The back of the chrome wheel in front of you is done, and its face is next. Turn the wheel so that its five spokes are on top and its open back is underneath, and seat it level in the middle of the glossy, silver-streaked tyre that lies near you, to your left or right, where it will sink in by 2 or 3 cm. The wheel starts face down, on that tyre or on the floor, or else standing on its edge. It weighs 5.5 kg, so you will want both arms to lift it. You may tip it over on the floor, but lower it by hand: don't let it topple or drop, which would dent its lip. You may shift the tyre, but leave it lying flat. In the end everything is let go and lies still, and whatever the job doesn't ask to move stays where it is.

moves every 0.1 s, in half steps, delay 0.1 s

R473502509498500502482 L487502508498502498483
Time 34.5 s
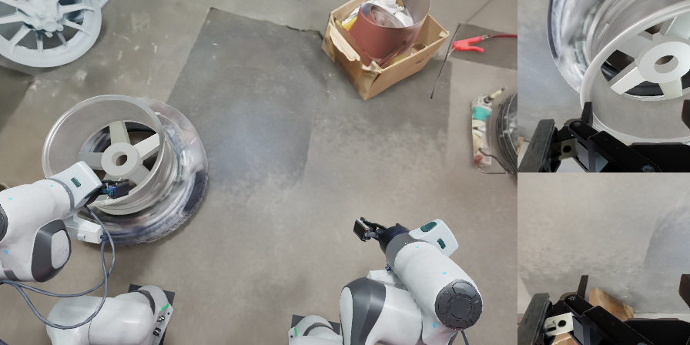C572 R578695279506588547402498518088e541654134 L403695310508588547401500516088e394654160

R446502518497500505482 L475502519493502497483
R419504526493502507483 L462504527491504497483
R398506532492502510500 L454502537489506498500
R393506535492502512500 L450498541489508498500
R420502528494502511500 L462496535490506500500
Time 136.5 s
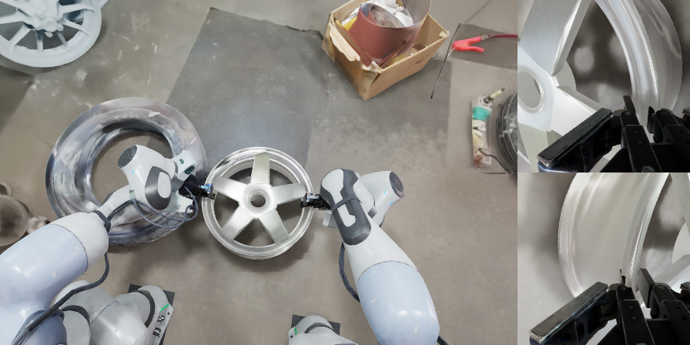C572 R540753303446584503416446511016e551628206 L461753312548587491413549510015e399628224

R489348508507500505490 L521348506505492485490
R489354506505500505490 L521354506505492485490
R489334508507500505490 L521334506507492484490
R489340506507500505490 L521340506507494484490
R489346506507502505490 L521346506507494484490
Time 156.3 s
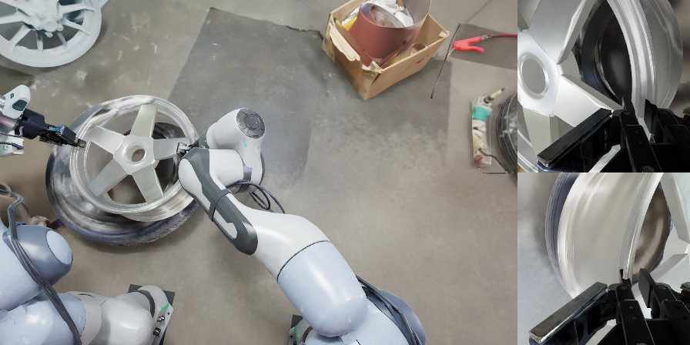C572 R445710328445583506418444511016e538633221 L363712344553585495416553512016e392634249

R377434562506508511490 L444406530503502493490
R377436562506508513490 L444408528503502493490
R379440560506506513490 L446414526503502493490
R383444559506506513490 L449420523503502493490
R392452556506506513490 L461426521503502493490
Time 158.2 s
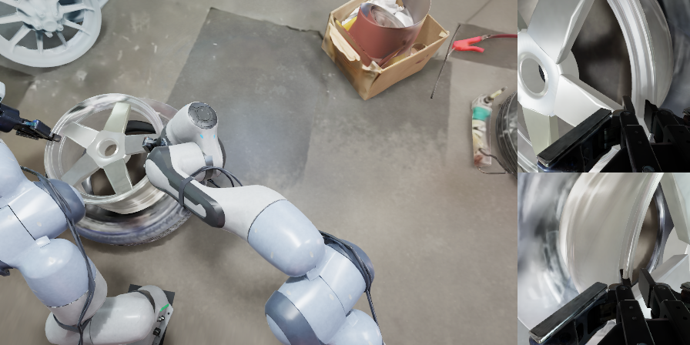C572 R420720336444583504418444513016e529645240 L339722352552585494416552512016e385649271

R488586502 L514526489
R490592500 L514530487497502496490
R492598499 L514534487
R491602497 L512538488
R491602497 L512538488
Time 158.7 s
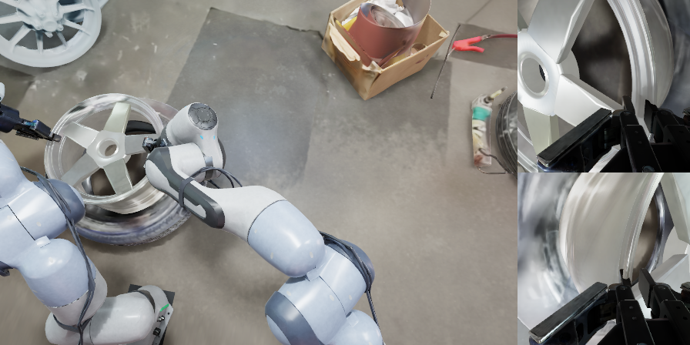C572 R420721336444583505418444513016e529645240 L339722352553585494416553513016e385649271

R491602497 L512538488
R491602497 L512538488
R491602497 L512538488
R491602497 L512538488
R491602497 L512538488
R491602497 L512538488
R491602497 L512538488
R491602497 L512538488
R491602497 L512538488
R491602497 L512538488
R491602497 L512538488
R491602497 L512538488
R500500500 L500500500500500500490
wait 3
R500502500500500500540 L500500500500500500540
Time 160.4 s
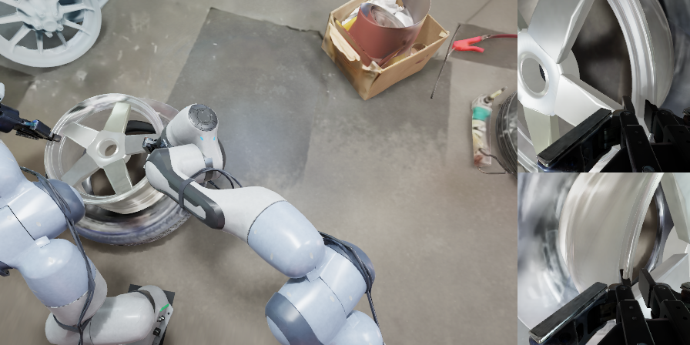C572 R420721336444583505418444513016e529644239 L339722352553585495416553513016e385649271

R500502500500500500540 L500500500500500500540
R500502500500500500540 L500500500500500500540
R501516496498500498540 L507500495498502498540
R501538492495500497532 L512500490495502497534
R503552491493500497520 L514500489496502499522
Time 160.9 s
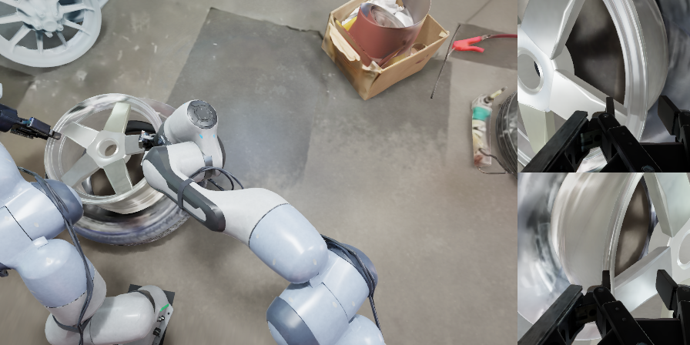C572 R420714336443582508419443511062e529644238 L338723354552585497416552513061e384649271

R501550494493500497508 L512498488496502499510
R500540498 L510498486
R498522502 L506498487
R499506504 L504498489
R499496506 L503500491
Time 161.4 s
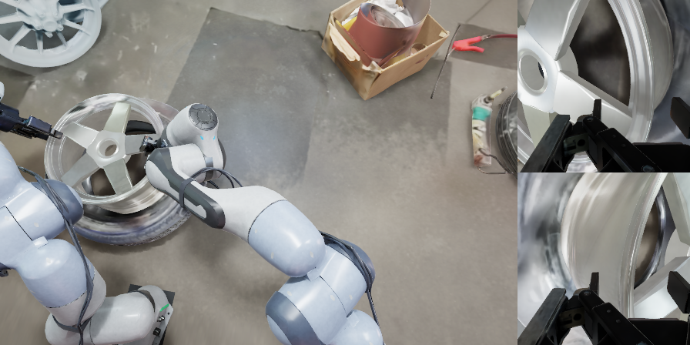C572 R420722335444583504418444513070e529645240 L339722353553585495416553513071e384649271

R499492504 L501500492
R501494504 L501502494
R502496502 L501502496
R520482500 L486486500
R536466498 L468470504
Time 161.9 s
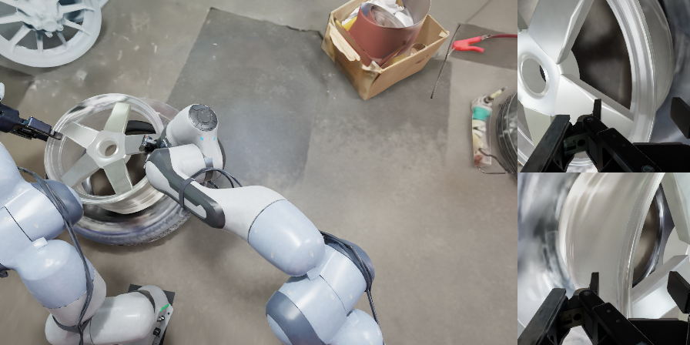C572 R420721336444582505418443512070e530644239 L339722352553585494416553513071e383648271

R552436495 L452438504
R565410486 L437412509
R553388478 L443392512
R538376475 L454388518
R518406476 L472428525
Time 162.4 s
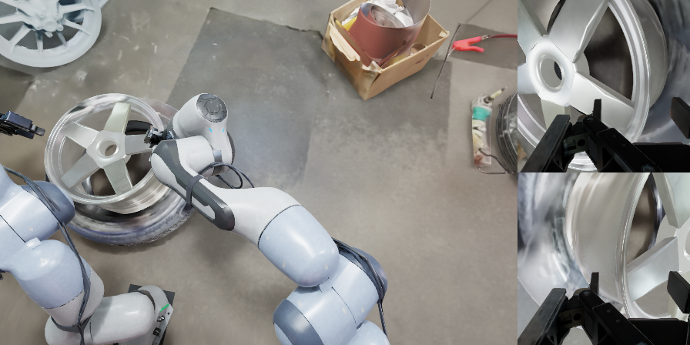C572 R429707337445583507418445512070e533641235 L332705349552585495416553512071e379649270

R504444479 L483470531
R500478486494500503500 L489504532
R498498488492500503500 L493520530
R496500491492500503500 L495520527
R496500491492500503500 L494514523
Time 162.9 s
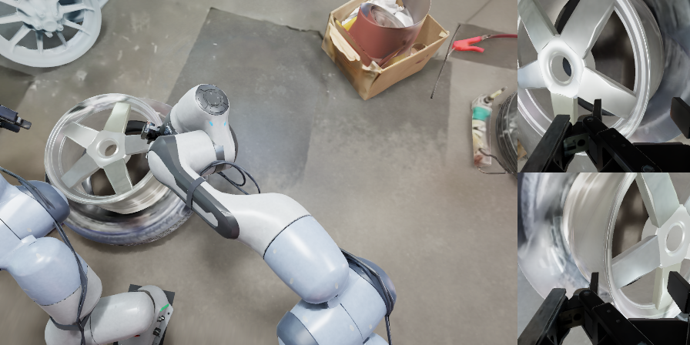C572 R430700336445583508417445511070e534639232 L331700350551586494415552512071e376651271

R497498492494500503500 L493510519
R497498496 L495504515
L498498511
L501492506
L502492502
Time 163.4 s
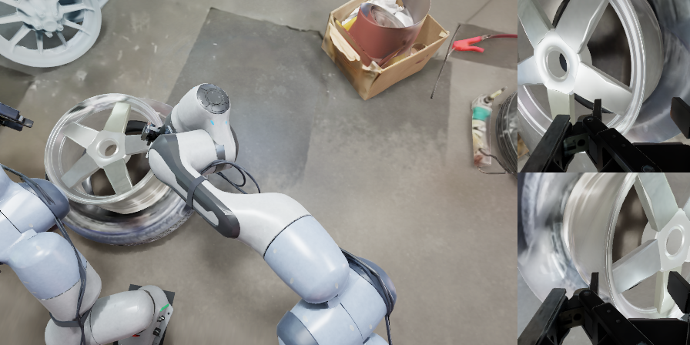C572 R430700335444583505418444513070e534639232 L330702353553585494416553513071e373655273

R498496500 L504494499
R498496500 L502498498
R496496499 L501500496
R498498498 L501500496
L501500496
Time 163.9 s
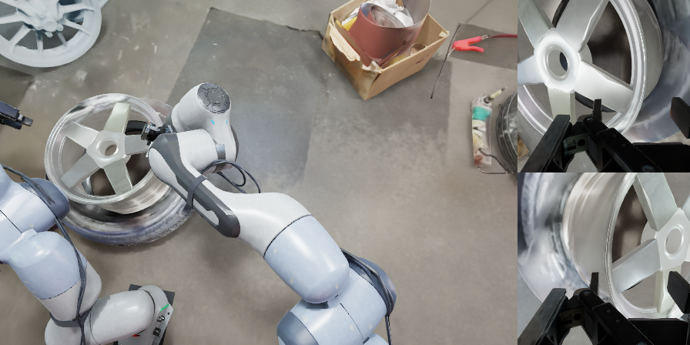C572 R429700335444583505418444513070e534639232 L330701353552585494416552513071e373655273

L501500496
L503500495
L504500497
L504500497
L504500497
L504498497
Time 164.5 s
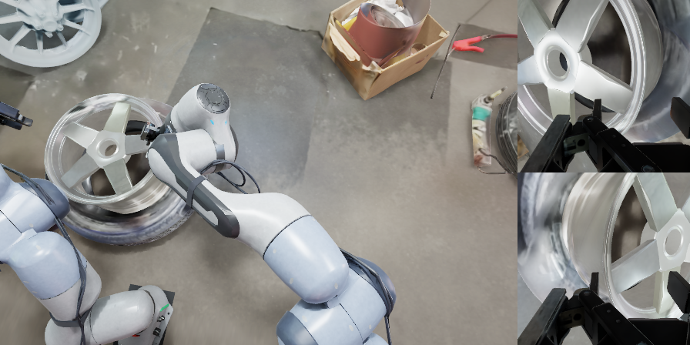C572 R429700335444583505418444513070e534639232 L330701353552585494416553513071e373655273

L504498499
hold
hold
hold
hold
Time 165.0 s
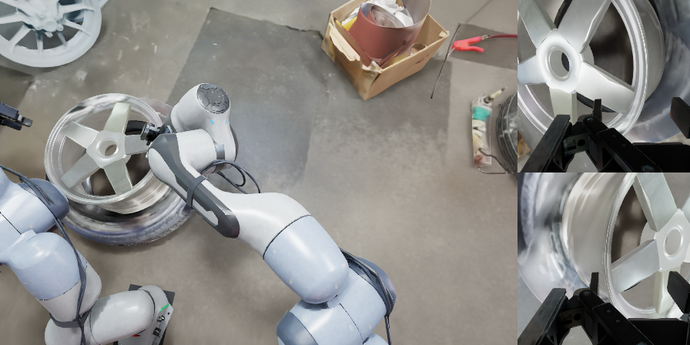C572 R429700335444583505418444512070e534639232 L331701353553585495416553513071e373654272

hold
L496502501
L494502501
L494502501
L496500499
L496500499
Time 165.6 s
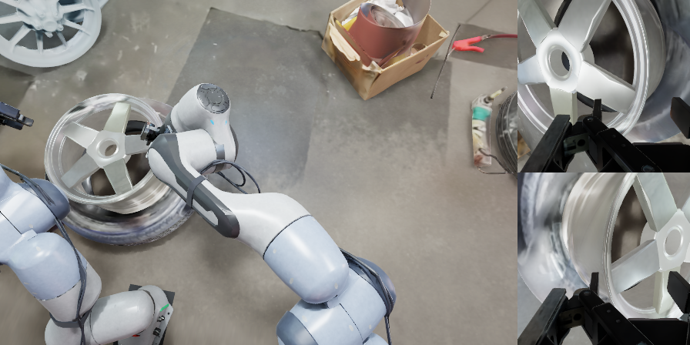C572 R429700335444583505418444512070e534639232 L331701353553585495416553513071e374654273

hold
hold
hold
hold
hold
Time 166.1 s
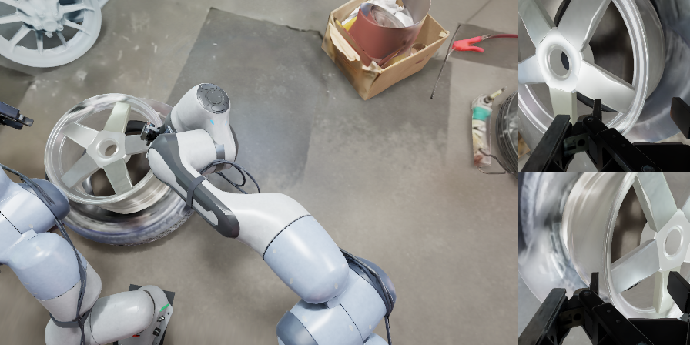C572 R429700335444583505418444512070e534639232 L331701353553585495416553513071e374654273

hold
hold
hold
hold
hold
